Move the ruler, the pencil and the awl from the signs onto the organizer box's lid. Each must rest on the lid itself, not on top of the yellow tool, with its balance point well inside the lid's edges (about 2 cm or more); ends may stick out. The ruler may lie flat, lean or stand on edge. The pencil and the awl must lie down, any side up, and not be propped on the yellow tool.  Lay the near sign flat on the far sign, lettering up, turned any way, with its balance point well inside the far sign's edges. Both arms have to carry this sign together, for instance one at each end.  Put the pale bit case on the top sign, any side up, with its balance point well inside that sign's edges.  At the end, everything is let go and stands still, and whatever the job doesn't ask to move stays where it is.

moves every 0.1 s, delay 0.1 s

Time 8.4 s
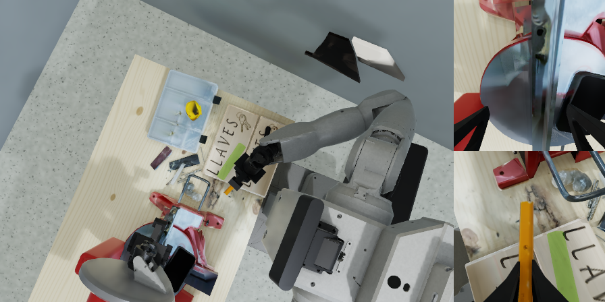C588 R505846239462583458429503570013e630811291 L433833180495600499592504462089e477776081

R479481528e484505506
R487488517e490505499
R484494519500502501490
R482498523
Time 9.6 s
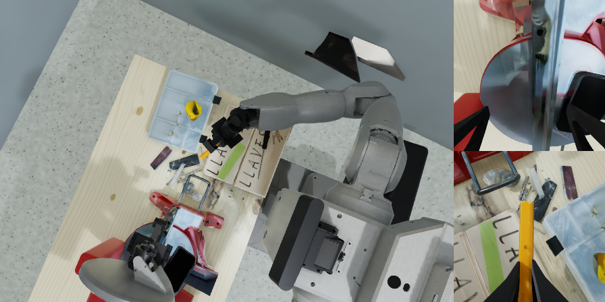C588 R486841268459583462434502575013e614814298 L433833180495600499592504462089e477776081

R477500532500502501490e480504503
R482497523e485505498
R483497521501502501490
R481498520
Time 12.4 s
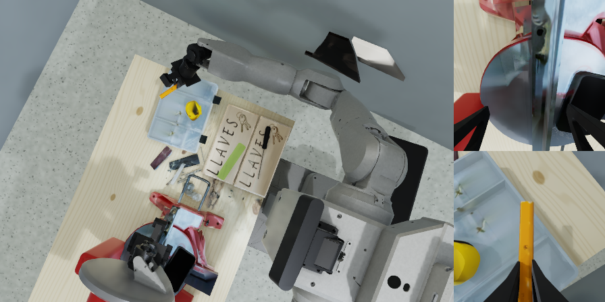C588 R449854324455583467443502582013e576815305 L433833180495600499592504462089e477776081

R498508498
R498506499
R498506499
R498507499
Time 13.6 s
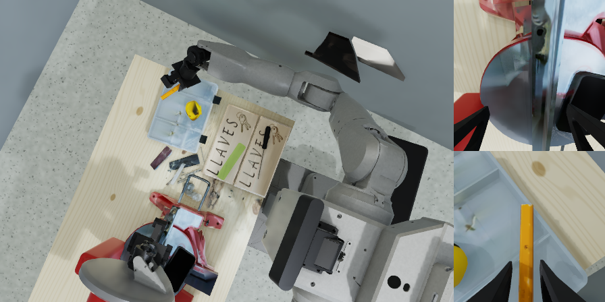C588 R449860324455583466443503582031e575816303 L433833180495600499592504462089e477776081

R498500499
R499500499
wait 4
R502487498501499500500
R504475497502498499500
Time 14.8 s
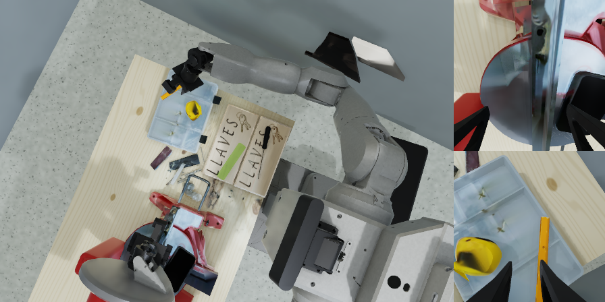C588 R457842316459586468435497576031e584812309 L433833180495600499592504462089e477776081

R564505468509486492506
R565508466509487492506
R563504467509487493506
R562503468509486493500
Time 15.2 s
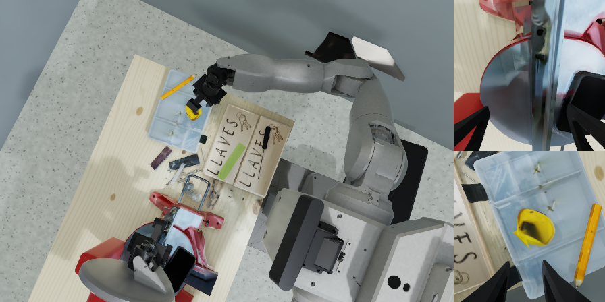C588 R481844303473593474422495562038e602805316 L433833180495600499592504462089e477776081

R562503469509486492505
R563503468509487492500
R562502467509487493500
R562502467508487493500
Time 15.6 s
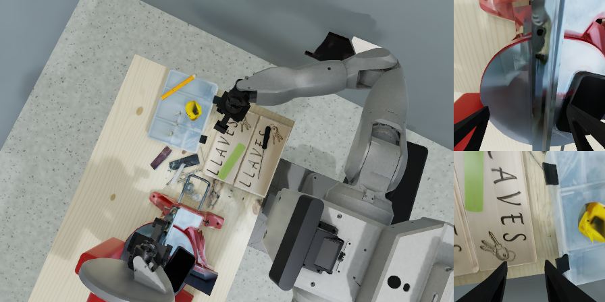C588 R504844291485597483411495546042e617795321 L433833180495600499592504462089e477776081

R562506468508486493505e530473508
R561509469509486493505e526476506
R553517471508488493500
R545523475506490493500
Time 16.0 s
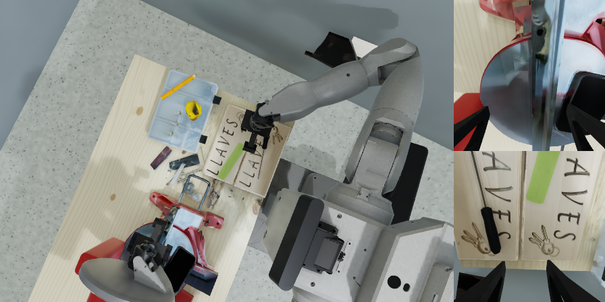C588 R527848279496600494404498528046e627786324 L433833180495600499592504462089e477776081

R530523486505492495500
R521521490504494497500
R510511496502497499500e507506491
R503504500e505506492
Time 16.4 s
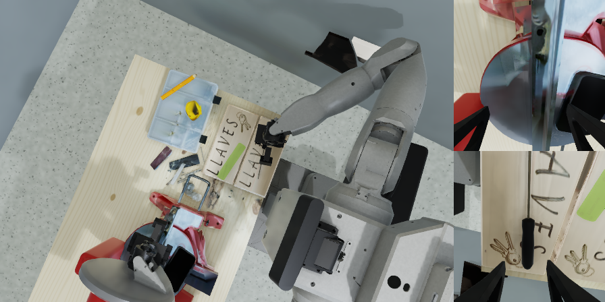C588 R536856275501600500402501519046e630784323 L433833180495600499592504462089e477776081

R502502498
R503502498
hold
hold
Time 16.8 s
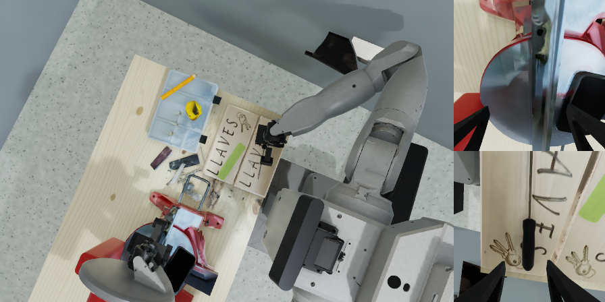C588 R535856275501600500402501520046e631786321 L433833180495600499592504462089e477776081

R500510498
R498520495
R497524492
R494522494499501500500e502521480
R495516497e503517482
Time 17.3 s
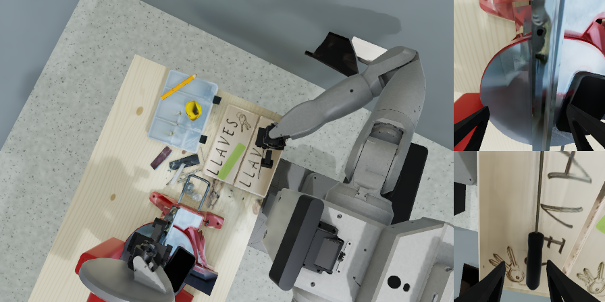C588 R536865273502600500402502519046e631790318 L433833180495600499592504462089e477776081

R497512497
R501507496
R501503499
R500500500500500500460
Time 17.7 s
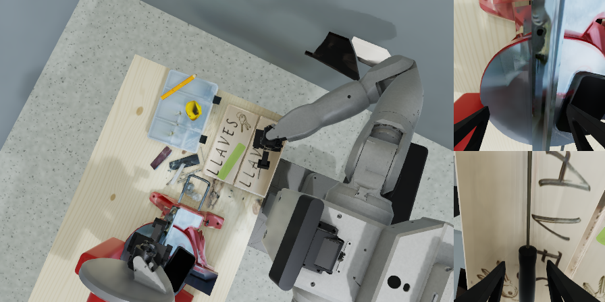C588 R534868272502600499402502520046e631794313 L433833180495600499592504462089e477776081

R500500500500500500460
R500500500500500500468
R500500500500500500485
R500500500500500500486
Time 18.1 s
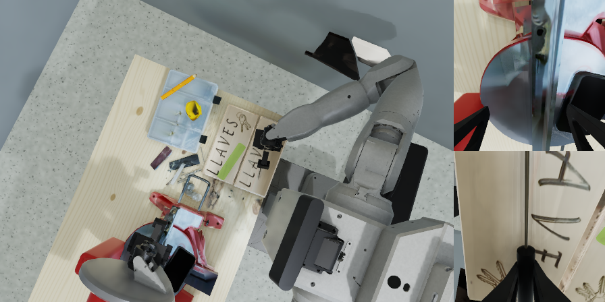C588 R534868272502600499402502520016e631794314 L433833180495600499592504462089e477776081

R500500500500500500486
R500495500
R500489500
R500476500
R499466501e502492507
R499464501e501491508
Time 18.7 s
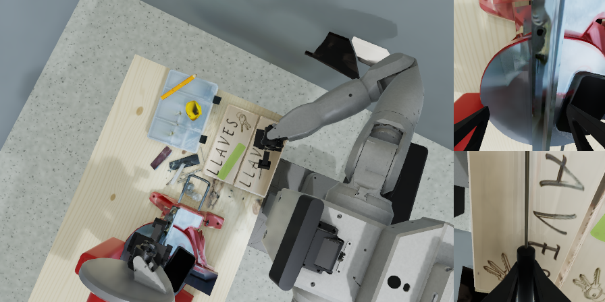C588 R534860272502600499402502520016e631792316 L433833180495600499592504462089e477776081

R500467498
R502481497
R500493500
hold
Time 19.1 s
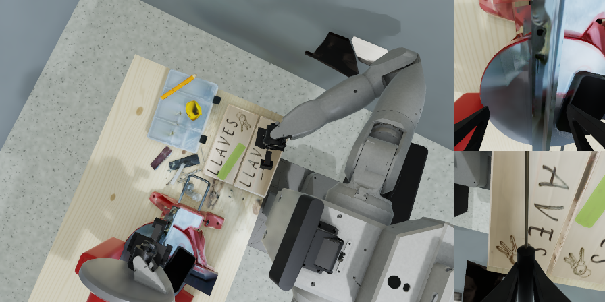C588 R535852271502600499402502519016e631790318 L433833180495600499592504462089e477776081

hold
hold
R490493503500498501490
R480487505500496501490
R472486507501495501490
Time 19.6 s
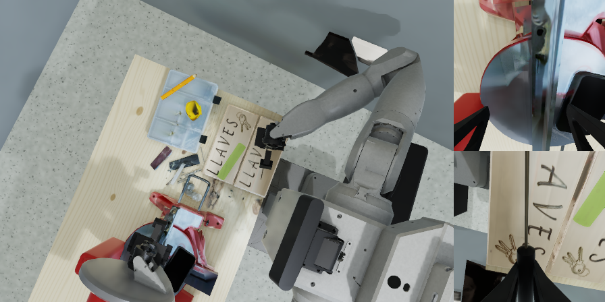C588 R533850272503600499401503517016e628791319 L433833180495600499592504462089e477776081

R469487507501494501490
R470490506500494501490e468503514
R470491506500494502490e467499517
R467491509501493501490
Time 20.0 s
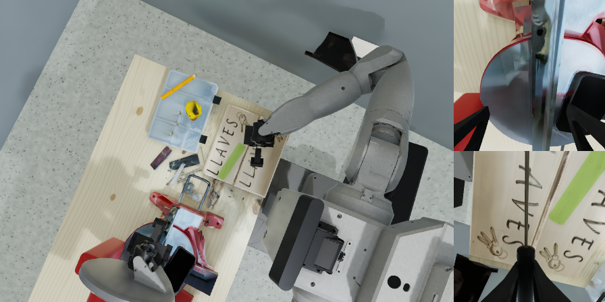C588 R523847272503600497400503509016e618794322 L433833180495600499592504462089e477776081

R464491513501493501490
R462494511501493502490e464500512
R464497506500493502490e464497513
R463498508500491501490e462497513
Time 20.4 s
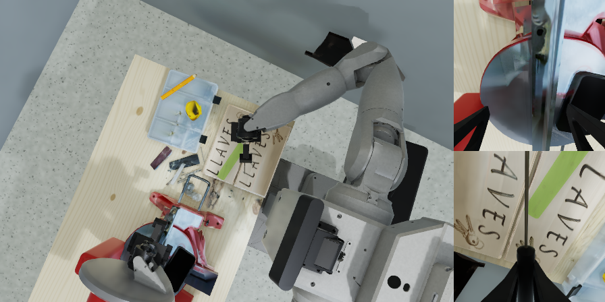C588 R512846275503600498400503499016e606794325 L433833180495600499592504462089e477776081

R457496513501491501490e460499510
R452494514501491502490e458501508
R452495512501491502490e457501506
R452496509500490502490e457501503
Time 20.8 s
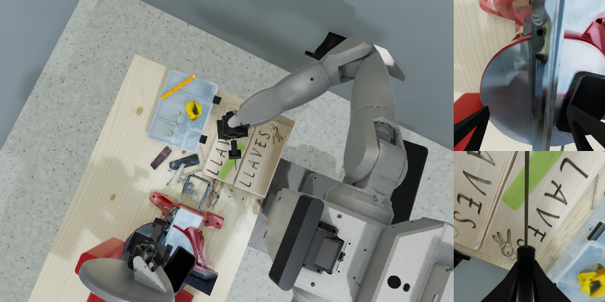C588 R498845281503600500401503488016e593794328 L433833180495600499592504462089e477776081

R452496510500490501490
R451495511500491501490
R454496508500491501490e459495503
R454496508500491501490e459490505
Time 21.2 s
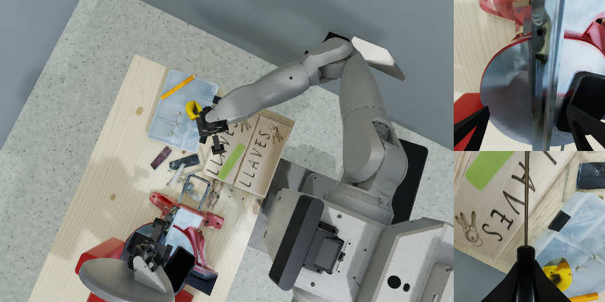C588 R481845284502600500403502476016e578794328 L433833180495600499592504462089e477776081

R451496510500489501490e457490503
R443494516501489502490e454491500
R442492515501489503490
R444494509500489502490
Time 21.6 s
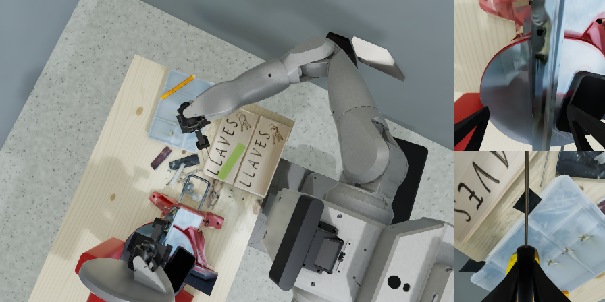C588 R463845290502600501408502461016e563792328 L433833180495600499592504462089e477776081

R448499507499488501490
R461514504499492500490e465492494
R472526503e475494495
R484525504
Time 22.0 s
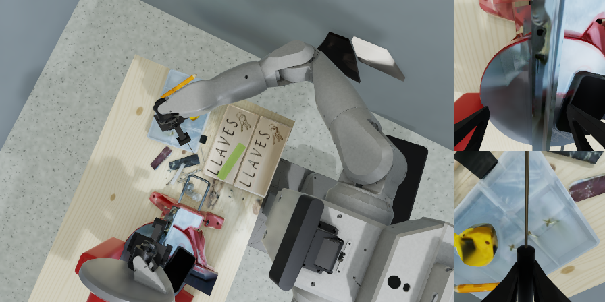C588 R447851289501600499413501450016e550791324 L433833180495600499592504462089e477776081

R490520505
R498517501
R500514499
R501511499e498497502
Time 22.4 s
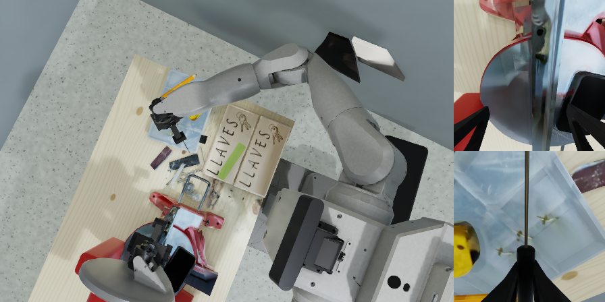C588 R444857293501600500412501452016e547791323 L433833180495600499592504462089e477776081

R501509497e497495503
R500503500501500500524
R497497502501500501524
R498498501500500500519
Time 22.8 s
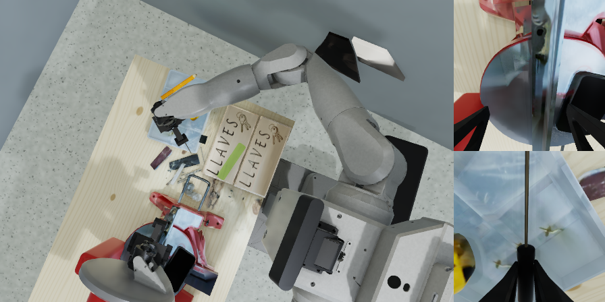C588 R445860291502600500413502450035e547791323 L433833180495600499592504462089e477776081

hold
hold
hold
hold
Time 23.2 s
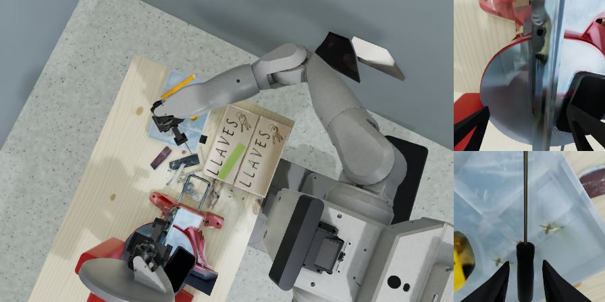C588 R445860292502600500413502451037e547791323 L433833180495600499592504462089e477776081

hold
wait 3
R503488498500501500500
R505476497499502500500
R512464491497506501500
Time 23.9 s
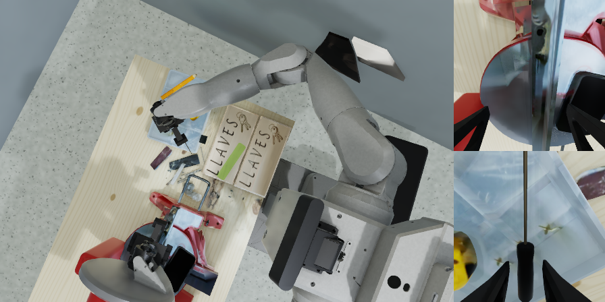C588 R446857289502600499413501451037e548790324 L433833180495600499592504462089e477776081

R519459490497510501500
R532473485494516501505
R540490479492520500505e534494516
R548505476491521498506e539497514
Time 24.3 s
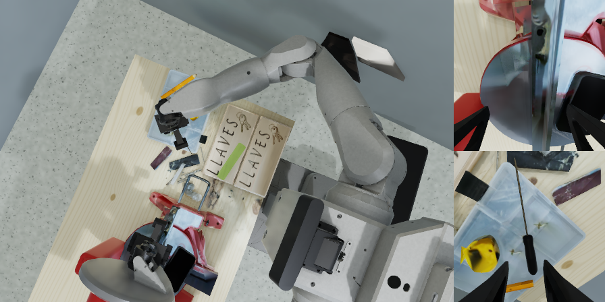C588 R454842283497599490404495473041e556788329 L433833180495600499592504462089e477776081

R548507477492520498500
R542503478492519500505
R541503478493518499500
R540505480493517499500
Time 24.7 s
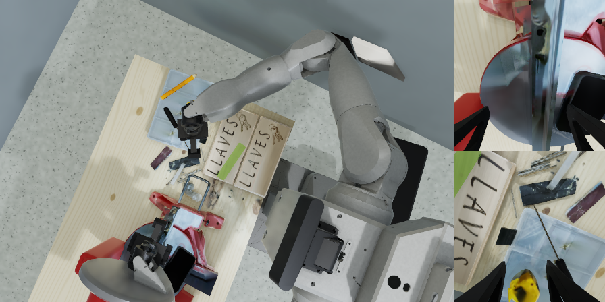C588 R470843274494598480400494502047e570788332 L433833180495600499592504462089e477776081

R537505480493515499500
R535505482494514499505
R534505482494514499505
R530506483495512498500
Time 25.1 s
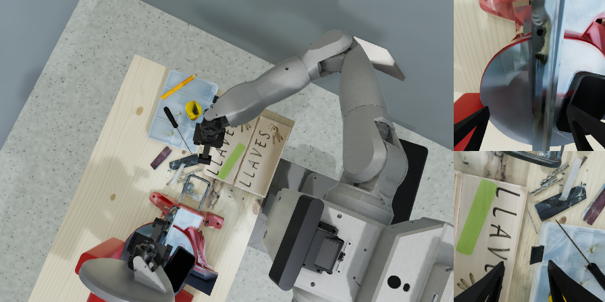C588 R482843267488595472403495524051e583790332 L433833180495600499592504462089e477776081

R528509485495511498500
R524508487495511499500e530510489
R525509487495510499500
R526513484495509498500
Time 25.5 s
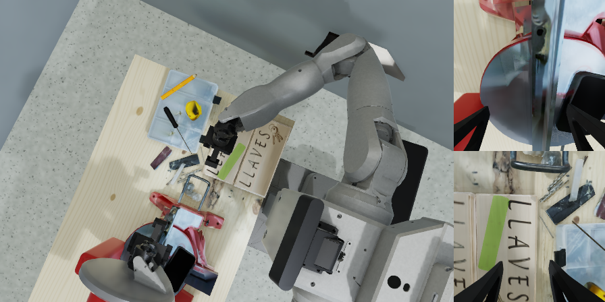C588 R489845263483593469408496540051e594793329 L433833180495600499592504462089e477776081

R526516484496508498500
R524516485496508499500
R523516486496508499500
R523519486496507499500
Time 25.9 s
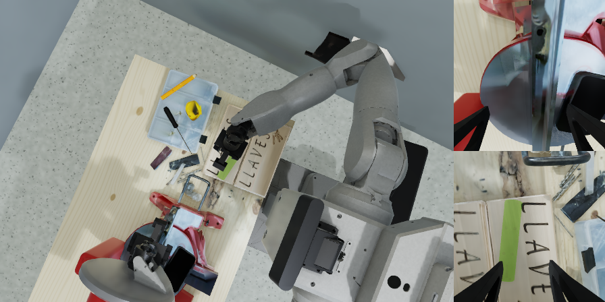C588 R497850259479592467414499551051e605796325 L433833180495600499592504462089e477776081

R522522485496507498500e529513477
R515515489497504498500e519511482
R509507492
R502501498
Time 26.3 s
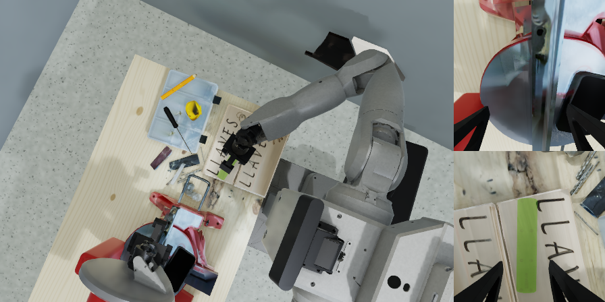C588 R503856254479591464417503556051e612799319 L433833180495600499592504462089e477776081

hold
hold
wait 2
R497511498
R493522496501501500500
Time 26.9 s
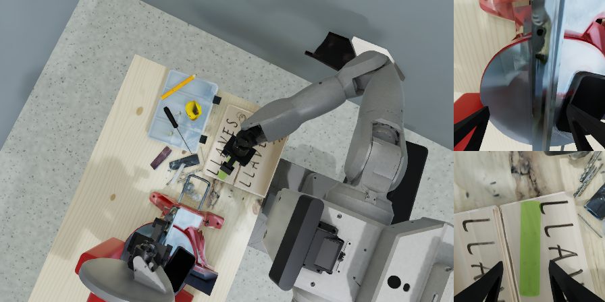C588 R503856255479591465417503556051e612800318 L433833180495600499592504462089e477776081

R492526497
R492522493
R494516496
R496512499e502508489
